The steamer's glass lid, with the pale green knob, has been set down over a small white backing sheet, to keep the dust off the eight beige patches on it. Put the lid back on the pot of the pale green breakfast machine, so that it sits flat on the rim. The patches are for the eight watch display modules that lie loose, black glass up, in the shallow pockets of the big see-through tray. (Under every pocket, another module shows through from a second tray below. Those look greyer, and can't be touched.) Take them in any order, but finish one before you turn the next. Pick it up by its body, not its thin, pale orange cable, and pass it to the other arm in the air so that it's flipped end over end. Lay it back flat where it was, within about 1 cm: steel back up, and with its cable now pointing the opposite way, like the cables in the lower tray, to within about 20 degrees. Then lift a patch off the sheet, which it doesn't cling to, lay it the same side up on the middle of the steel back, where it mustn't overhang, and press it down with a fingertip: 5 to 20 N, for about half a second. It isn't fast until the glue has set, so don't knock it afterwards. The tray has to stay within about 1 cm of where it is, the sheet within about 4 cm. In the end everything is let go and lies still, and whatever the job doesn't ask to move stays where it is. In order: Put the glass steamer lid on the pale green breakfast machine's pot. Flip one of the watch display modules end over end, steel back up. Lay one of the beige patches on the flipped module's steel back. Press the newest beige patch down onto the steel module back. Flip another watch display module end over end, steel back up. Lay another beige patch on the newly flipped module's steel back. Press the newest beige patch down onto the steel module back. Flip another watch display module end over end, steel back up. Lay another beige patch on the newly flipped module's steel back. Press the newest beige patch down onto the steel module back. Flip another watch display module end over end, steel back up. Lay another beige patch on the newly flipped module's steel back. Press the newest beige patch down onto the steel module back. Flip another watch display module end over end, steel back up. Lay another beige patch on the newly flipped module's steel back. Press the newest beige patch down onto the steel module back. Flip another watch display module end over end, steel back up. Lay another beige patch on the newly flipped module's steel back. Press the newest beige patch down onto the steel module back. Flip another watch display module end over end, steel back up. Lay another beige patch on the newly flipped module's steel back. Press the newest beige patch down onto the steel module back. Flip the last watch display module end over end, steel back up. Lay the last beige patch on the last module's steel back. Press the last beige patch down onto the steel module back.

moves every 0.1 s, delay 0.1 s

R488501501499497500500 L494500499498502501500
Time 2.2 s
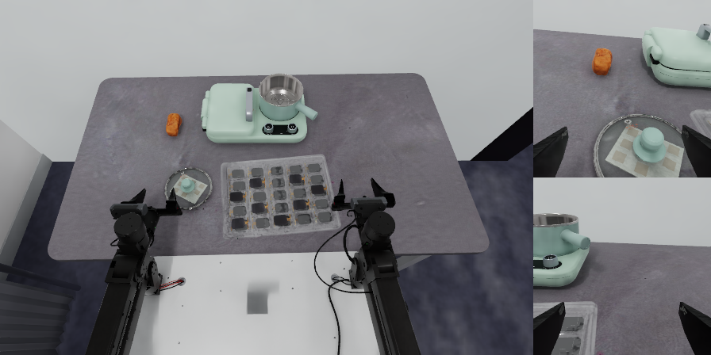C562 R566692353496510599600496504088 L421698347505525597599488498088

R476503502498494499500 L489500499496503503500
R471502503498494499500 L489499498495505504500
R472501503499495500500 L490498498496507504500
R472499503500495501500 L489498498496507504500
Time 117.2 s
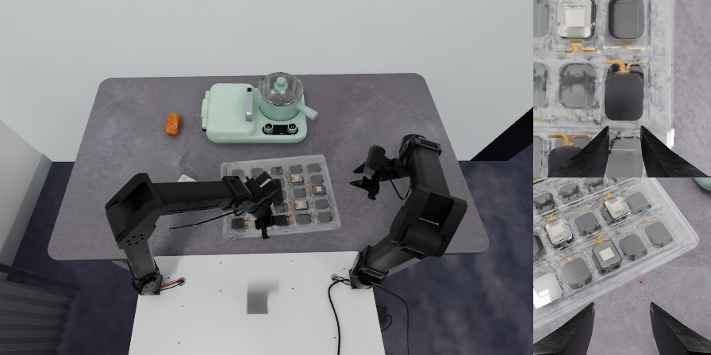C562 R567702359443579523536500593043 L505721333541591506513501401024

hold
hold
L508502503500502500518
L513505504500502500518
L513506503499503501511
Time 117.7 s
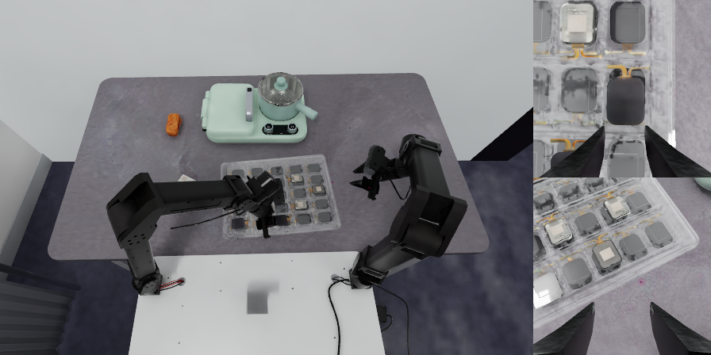C562 R567702359443579523536500593043 L507721334541591506513501401035

L508508501
L505509501
L503510500
L504507500
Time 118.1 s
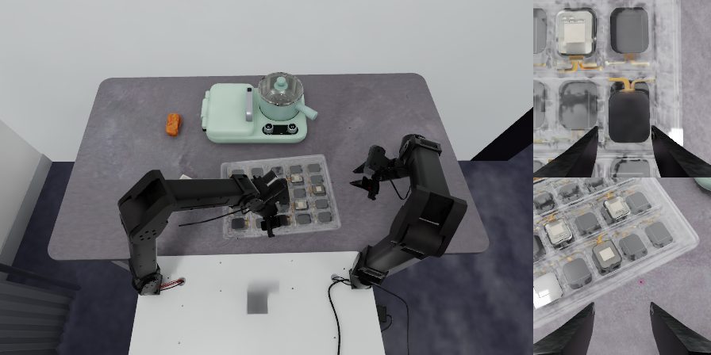C562 R567702359443579523536500593043 L510724334540592505511500401041

L503505498
L502505496
L501507496
L500509498
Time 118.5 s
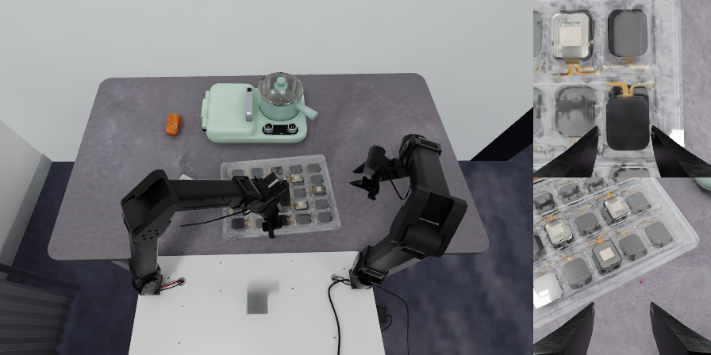C562 R567702359443579523536500593043 L511725334541591505510501401041

L499508499
L499505499
L499503500
L499503499
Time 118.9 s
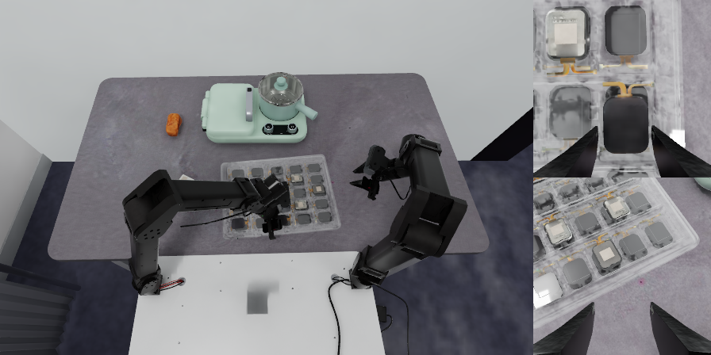C562 R567702359443579523536500593043 L511726334541591505510501401041

L499503499
L499502499
L499502499
L499502499
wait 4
R500500500500500500512 L499501499500500500486
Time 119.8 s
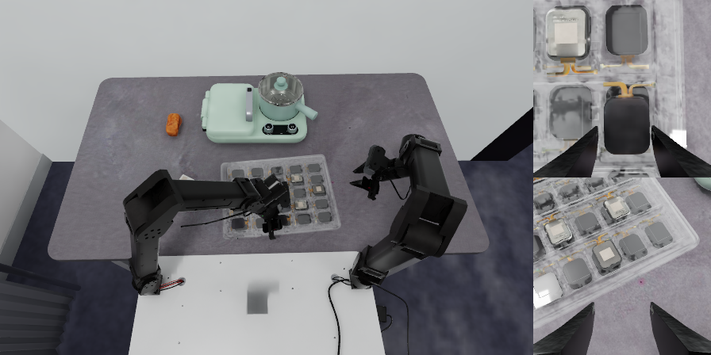C562 R567702359443579523536500593043 L511727334541591505510501401041

R500500500500500500512 L499501499500500500486
R500500500500500500507 L501499500500500500491
L501499501501500500494
L500499501501500500494
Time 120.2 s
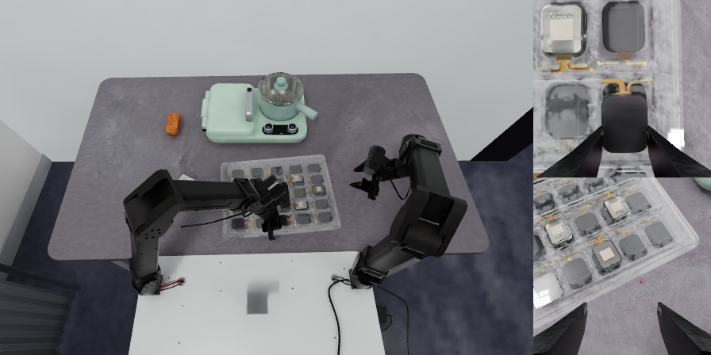C562 R567702359443579523536500593054 L511727333540591504510500401034

L501499501501500500494
R490498500496503504500 L501496502501500500504
R481497501492506509500 L501492502
R475495501490508513500 L500483504496495494500
R474495501489508514500 L500474506492491489500
R474495501488508514500 L498474509488488486500
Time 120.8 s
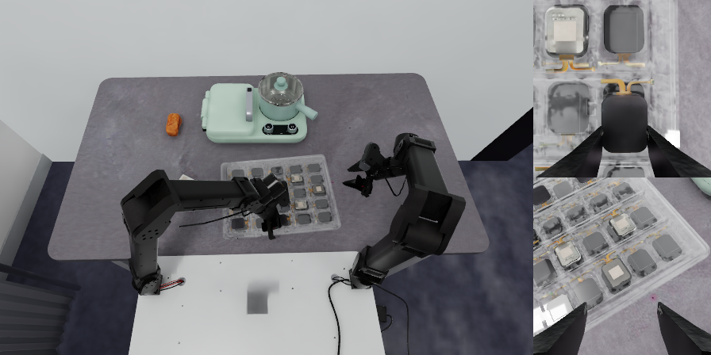C562 R561700359436574520542512590054 L510724334543590503513497401034

R474495501488508513500 L497480509487488485500
R474495501488509513500 L496484510487488485500
R474495501489509513500 L497483511488488485500
R475495502489509514500 L497481511488487484500
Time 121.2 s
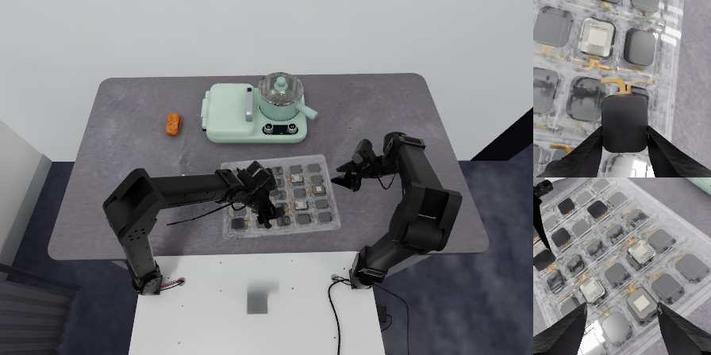C562 R550698359425565515547535581054 L508718337559581497529475407034

R475495502490508513500 L497481511488487484500
R475494503490508513500 L497481512488488484500
R475494503490508513500 L497481512489488485500
R475493503490508513500 L496480512489488485500
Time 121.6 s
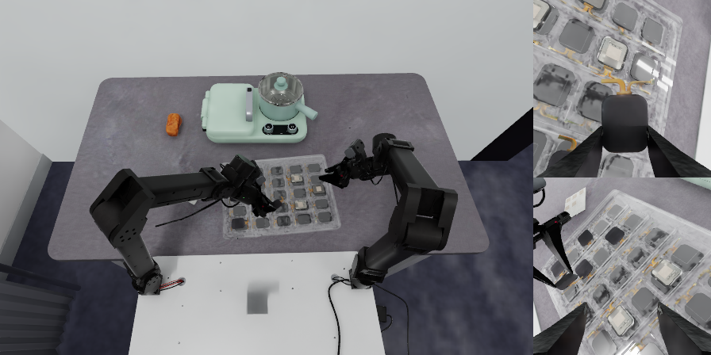C562 R540697359417554515548554570054 L505713341573568497538456419034

R475494503490508513500 L496480512489488484500
R475493504490508513500 L496480513489488484500
R476493505490509513500 L496480513489488484500
R476493505490509513500 L496479513489487484500
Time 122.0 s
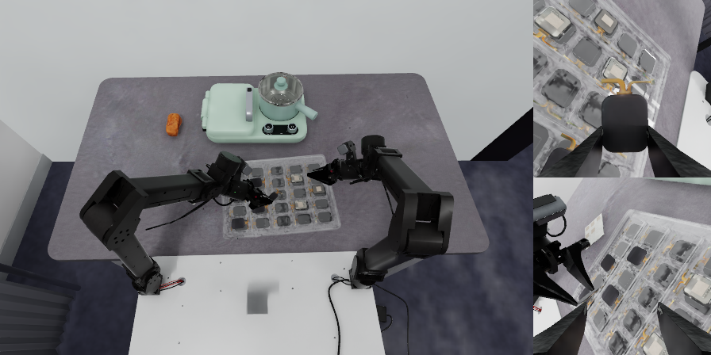C562 R531695359411543517544571556054 L503708344584554500540437433034

R476492506491508513500 L495479514489487484500
R476492506491508513500 L495478514489487484500
R476491506491509513500 L494478514489488485500
R476491507491509513500 L494478514489488485500
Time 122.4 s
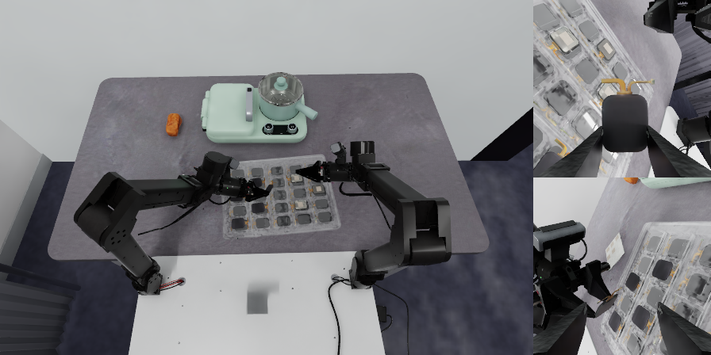C562 R521693359407530520536585539054 L500703348592539508538421452034

R476490508492509513500 L493479514489487485500
R477490509492510512500 L493479514490487484500
R477490508492511513500 L493478514490487484500
R477490508492511513500 L493478515490487484500
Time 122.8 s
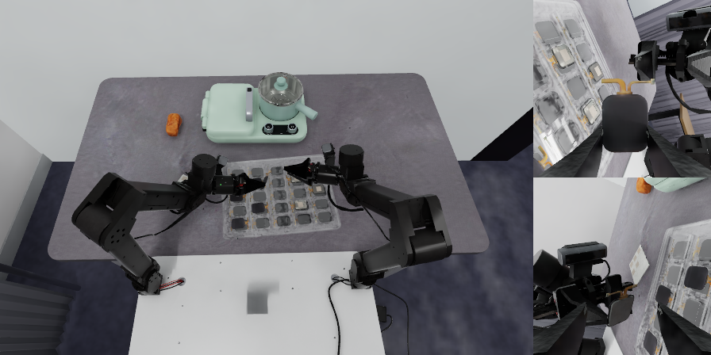C562 R512691360405519525525594524054 L498697352595524518528409470034

R477489508492511513500 L492480515489486485500
R478488508492511514500 L491480515489486485500
R478489507491511514500 L491480515489486485500
R481490507493510513500 L491482514491487487500
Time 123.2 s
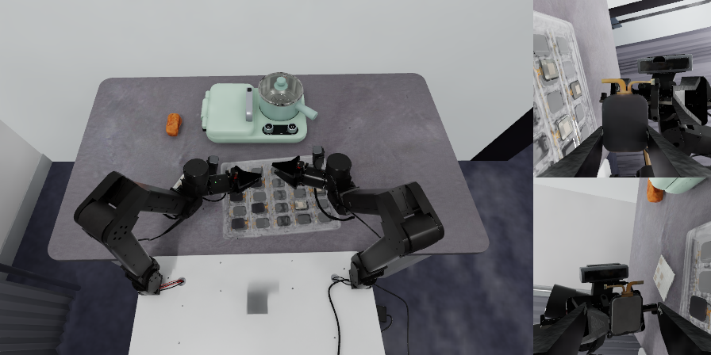C562 R502690360406509533512599508054 L495692356595511530515402489034

R484490506494509511500 L492483513492488488500
R489491505496507509500 L493486511494491491500
R492493504497506507500 L494488509496493492500
R493494505499505505500 L496491506498495494500
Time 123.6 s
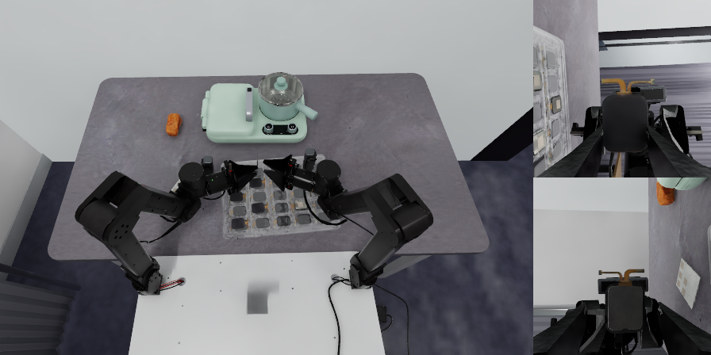C562 R496688361408503539502600499054 L493689359592504539504400500034

R492495505501504503500 L496493505499495496500
R492495505502503502500 L497494503501497498500
R493495505502502501500 L498495502
R495495505503502501500 L499494501502499499500
